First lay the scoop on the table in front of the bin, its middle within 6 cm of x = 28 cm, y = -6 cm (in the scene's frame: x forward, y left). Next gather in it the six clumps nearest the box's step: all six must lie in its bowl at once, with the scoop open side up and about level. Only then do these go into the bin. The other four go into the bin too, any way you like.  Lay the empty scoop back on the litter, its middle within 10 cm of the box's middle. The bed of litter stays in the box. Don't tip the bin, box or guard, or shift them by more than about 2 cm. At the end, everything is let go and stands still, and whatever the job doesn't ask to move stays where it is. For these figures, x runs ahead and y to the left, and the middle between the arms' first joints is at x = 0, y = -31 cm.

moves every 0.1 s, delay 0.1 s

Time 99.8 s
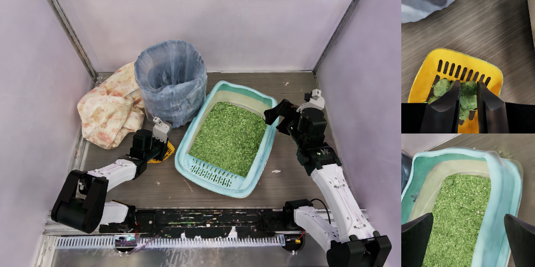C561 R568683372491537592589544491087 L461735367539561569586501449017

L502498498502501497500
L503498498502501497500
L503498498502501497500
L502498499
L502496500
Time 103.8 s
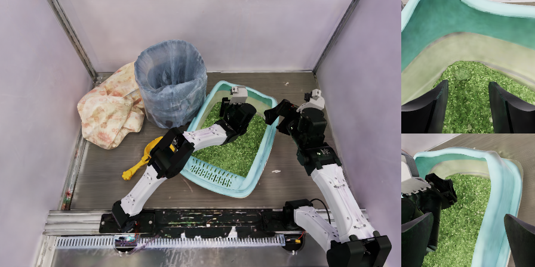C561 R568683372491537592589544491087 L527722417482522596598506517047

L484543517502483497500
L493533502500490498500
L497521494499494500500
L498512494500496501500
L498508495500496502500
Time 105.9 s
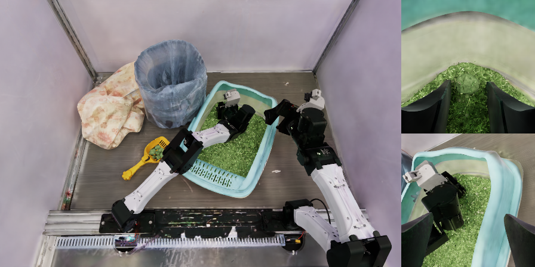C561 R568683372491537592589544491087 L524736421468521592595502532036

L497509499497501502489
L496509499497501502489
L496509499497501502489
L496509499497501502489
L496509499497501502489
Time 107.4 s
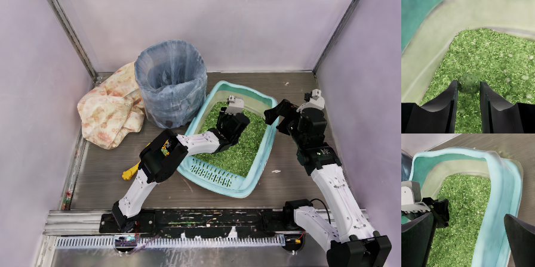C561 R568683372491537592589544491087 L525716394509535593598514485024

L464423446504530491500
L449432455505527491500
L435449464506523491500
L427459473506519490500
L425481480504514491500
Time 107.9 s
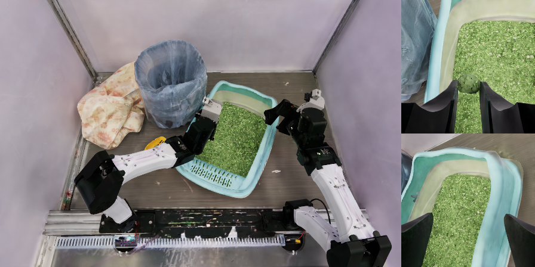C561 R568683372491537592589544491087 L501697375535534587591507460024

L428499485503511493500
L434522493499507497500
L439537498496505500500
L449553503491504503500
L454563505487504505500
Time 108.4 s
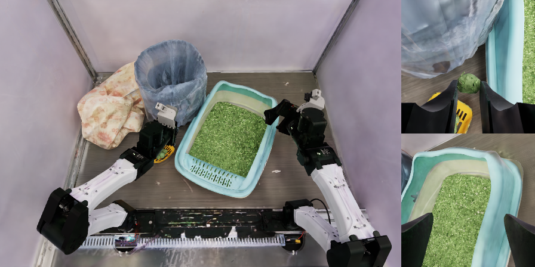C561 R568683372491537592589544491087 L468709373533541585593503463024

L468559504486505505500
L479555504486505504500
L493535501490505502500
L499521500494504501500
L502507501498504500500
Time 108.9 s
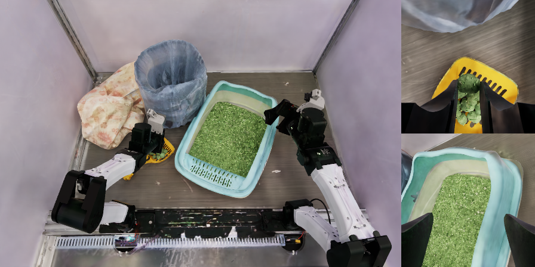C561 R568683372491537592589544491087 L456733372527564572593501464024

L503501503501503499500
L503496505503503498500
L504493507504503498500
L504491507505502498500
L504491507505502498500
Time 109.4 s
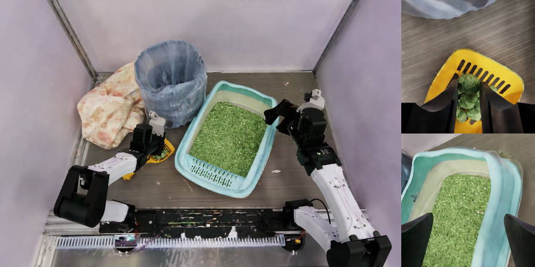C561 R568683372491537592589544491087 L456735371527567569593501463024

L504491507505502498500
L504491507505503498500
L504491507505502498500
L503491507504502498500
L502492506504501498500
L501494504503501498500
L501495503
L501497501
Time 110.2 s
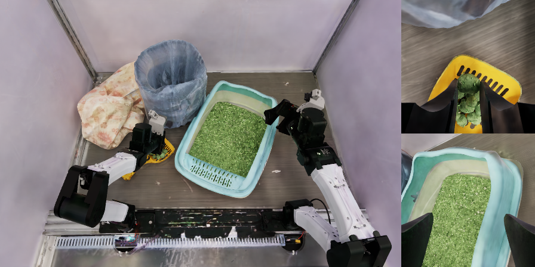C561 R568683372491537592589544491087 L457733372530564571592500461024

hold
hold
hold
L500499499500500500521
L500498499500500500521
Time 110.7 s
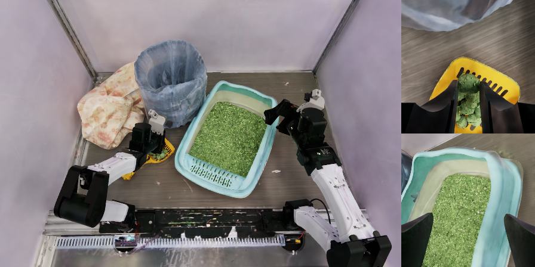C561 R568683372491537592589544491087 L457733373530563572592500461027

L502487490502512502518
L504477480505524503500
L495471455508539505500
L486473433509550506500
L471487424508545504500
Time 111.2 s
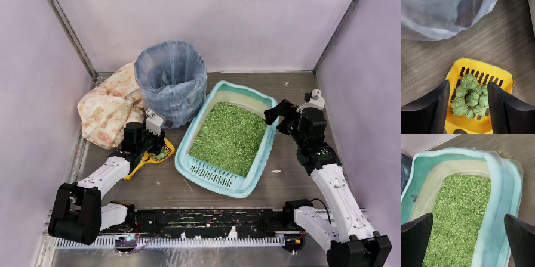C561 R568683372491537592589544491087 L453720368545554571581510442044

L466501424506539501500
L470521443497526495500
L478531460490516490500
L497532473486511488500
L507528481485508488500
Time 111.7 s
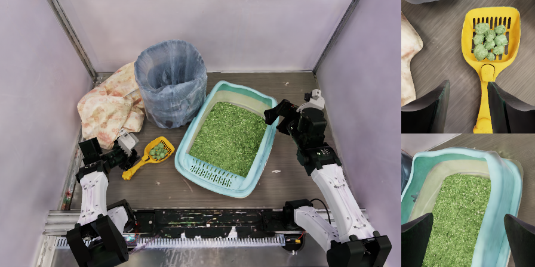C561 R568683372491537592589544491087 L434723352558553562568512427044

L510515487489506491500
L509507491492504493500
L508503493494503494500
L508500494495502494500
L507499495496502494500
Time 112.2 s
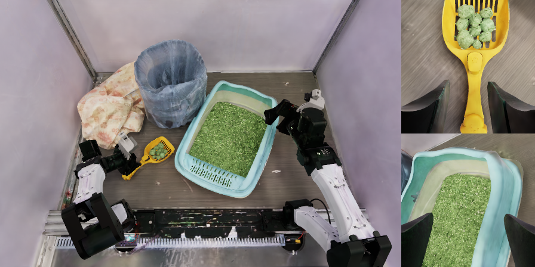C561 R568683372491537592589544491087 L435728350561555557565505424044

L507499495496501494500
L507499495496501494500
L508499495495501494500
L507499495496501494500
L505499496496501496500
L504499497498501497500
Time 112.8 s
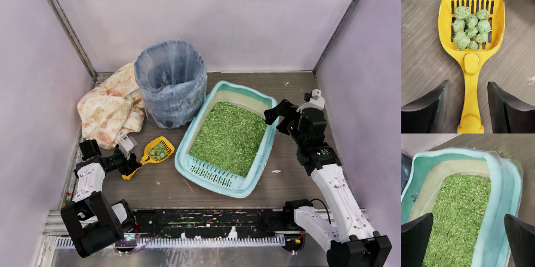C561 R568683372491537592589544491087 L437728349564554554564501423044

L502500498
hold
hold
hold
L492509509506499504500
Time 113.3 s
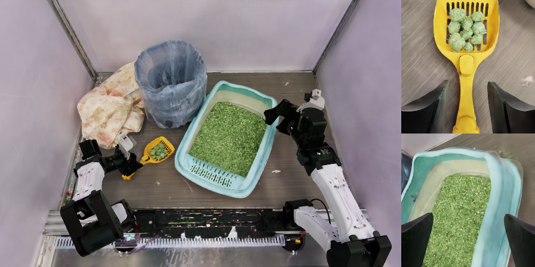C561 R568683372491537592589544491087 L437727349565553554564499423044

L484518517511498506500
L487528513509498505500
L493535505504499503500
L501529498501501501500
L504522495499501500500
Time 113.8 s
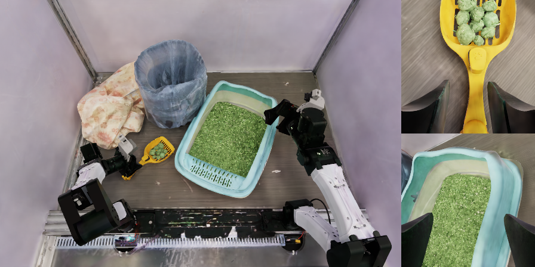C561 R568683372491537592589544491087 L435736351564553556566501425044

L504515494499501500500
L505511494498501500500
L504508495
L504507496
L502506496
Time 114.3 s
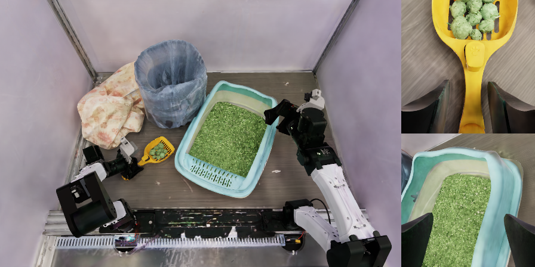C561 R568683372491537592589544491087 L435739350564553555566499425044

L502506496
L503506496
L503505496
L502505496
L501503497
L501502499
hold
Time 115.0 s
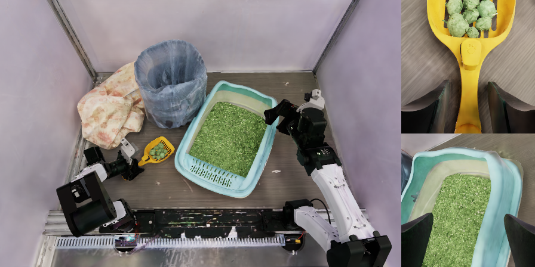C561 R568683372491537592589544491087 L436740349565553555566498425044

hold
hold
hold
hold
L498502500500500501460
L499503500500500501460
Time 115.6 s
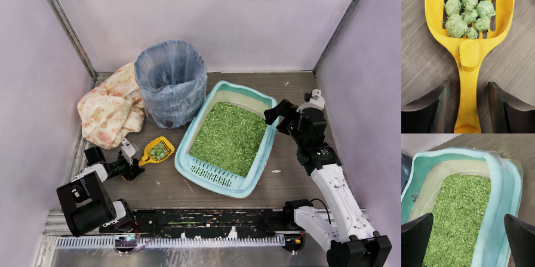C561 R568683372491537592589544491087 L436740349565553554565498424033

L498482498497494499467
L498462495493487498479
L501434484493480497479
L506413477494476497479
L514405472496480496490
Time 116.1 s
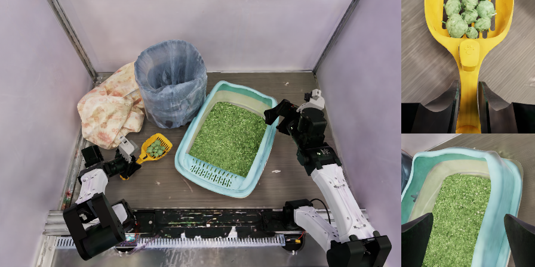C561 R568683372491537592589544491087 L435725348555554564574503433021

L521408468495486495490
L526415473491495494490
L527420479489500494490
L527418488491504496490
L525415495493506497490
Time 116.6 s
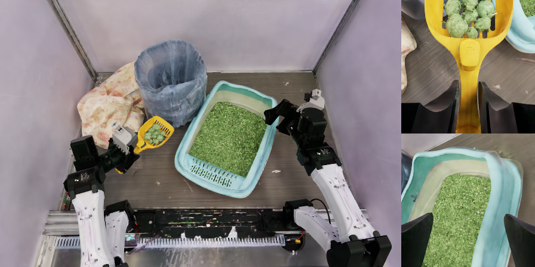C561 R568683372491537592589544491087 L446687341555551566574505433021

L520414510496503498490
L515413523499501498490
L506424549502495498490
L499433569504491498490
L494453588504488497490
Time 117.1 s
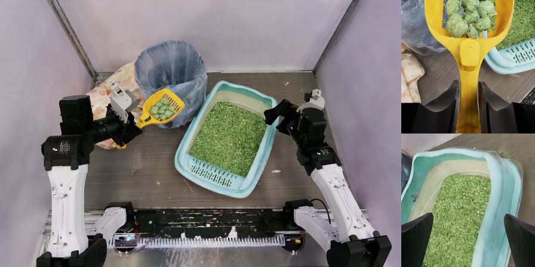C561 R568683372491537592589544491087 L452655353560550562570504429021

L494465599504487496490
L509479593497484488490
L525481583491483480490
L535482555481478470490
L536481534472474463490
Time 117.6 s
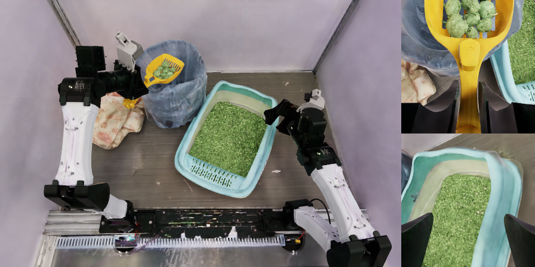C561 R568683372491537592589544491087 L458654386557554562579485440021

L531479514466471459490
L529475503463472457490
L526474501462472457490
L524474502462473457490
L516474509462471458490
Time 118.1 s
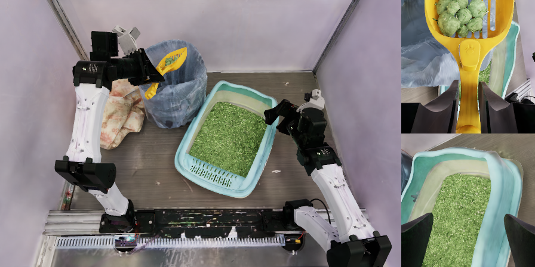C561 R568683372491537592589544491087 L467652390561554558573433486021

L509475513462470459490
L504474517462470460490
L502475519462471460490
L498477523461470461490
L496478525461471461490
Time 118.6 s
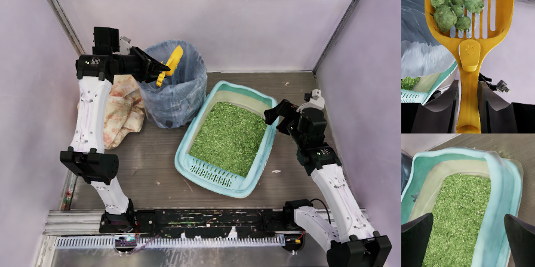C561 R568683372491537592589544491087 L471649395565554554534417544021

L492481527462472463490
L489484529464472464490
L488493528469476470490
L490501527473479475490
L493505520481485483490
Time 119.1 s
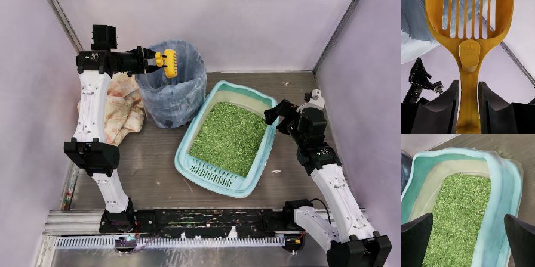C561 R568683372491537592589544491087 L469648404567554551488440579021

L496510515485490490490
L496507510491493494490
L496503507495495496490
L496499504498497497490
L496496504499497498490
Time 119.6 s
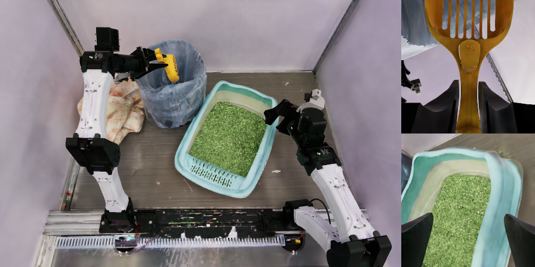C561 R568683372491537592589544491087 L469653407567556548477453586021

L496494503
L496493503
L496493503
L496493503
L496494503
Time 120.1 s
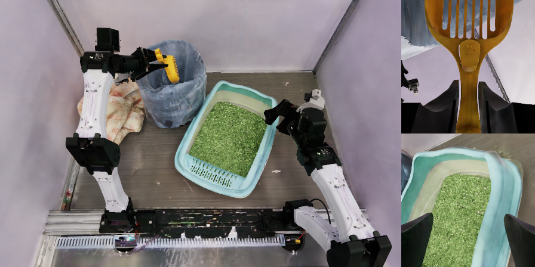C561 R568683372491537592589544491087 L469653407567556548476455586021

L497494502
L498494502
L499495501
L500496500
hold
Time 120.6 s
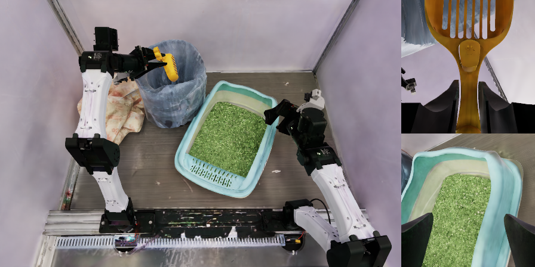C561 R568683372491537592589544491087 L468651408567555550475453585021

hold
hold
L505488497519507511490
L510475495538513522490
L520469488554520533490
L530464480563525541490
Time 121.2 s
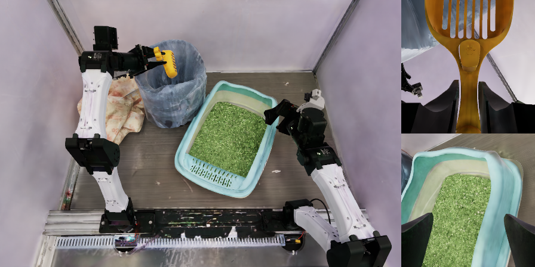C561 R568683372491537592589544491087 L469650409565552556487435575021

L539467471566528545490
L542473470566529546490
L541489474564527547490
L540500479563525547490
L542512482562524548490
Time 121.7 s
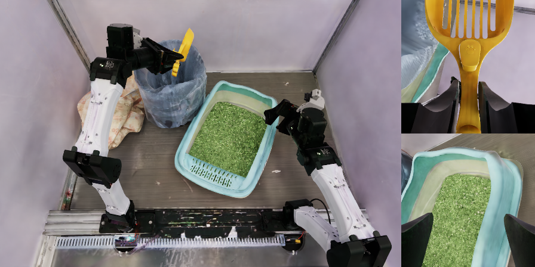C561 R568683372491537592589544491087 L486643397566539564544411510021

L543516483563524549490
L544524483562522548490
L545531483561521548490
L543546482553516543490
L542555484546513538490
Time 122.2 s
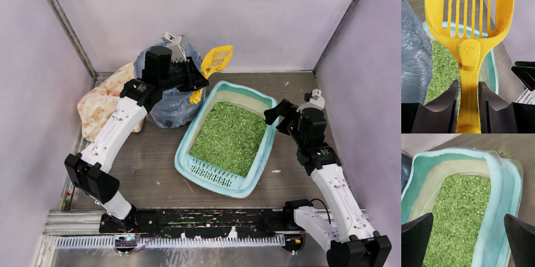C561 R568683372491537592589544491087 L507660386569537562572458444021

L537571488533506531490
L533579492524501525490
L529581495515496516490
L528585497509492510490
L524591496504490506490
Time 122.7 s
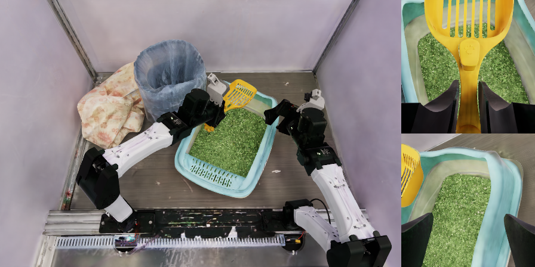C561 R568683372491537592589544491087 L521694377563545563572494431021

L522591495502489504490
L516581493501488502490
L512573493500488501490
L504553494500490501490
L499537495500492502490
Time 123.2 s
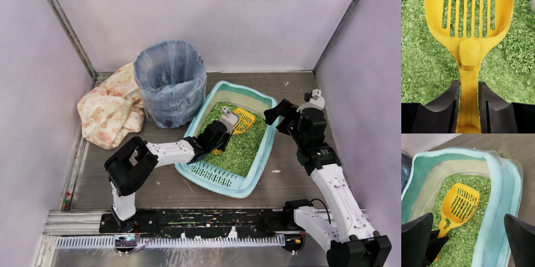C561 R568683372491537592589544491087 L527729372553555565578499437021

L496521497501494501490
L496513497501495501490
L496510496501496501490
L497511495501497502490
L496510495501498502490
